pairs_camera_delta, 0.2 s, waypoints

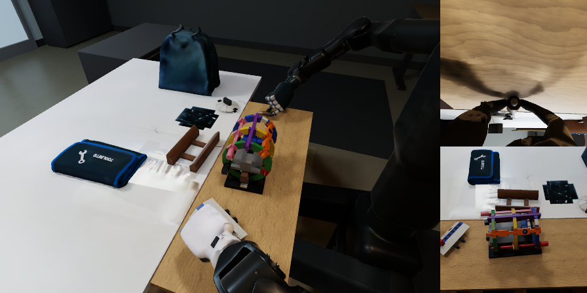R 190 -132 1049, -69 50 52, -13 63 -77, 15, tips 9 94 175, 10 131 186, -6 89 119, -24 94 123, -44 99 121. L 7 176 555, 22 42 88, -67 -59 45, 28, tips -14 100 176, -12 152 179, 3 103 116, 23 104 115, 41 111 118. Camera 570, 0 -77 -63

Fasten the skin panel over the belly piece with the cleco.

R: position x=+0 y=-18 z=-18 rotation rx=-0.2 ry=+0.2 rz=-0.4 grip=-15 ring ring_x=+0 ring_y=+0 ring_z=+0 | L: position x=+3 y=+7 z=+14 rotation rx=-0.4 ry=-0.2 rz=-0.1 grip=-3 thumb thumb_x=+0 thumb_y=+0 thumb_z=+0 index index_x=+0 index_y=+0 index_z=+0
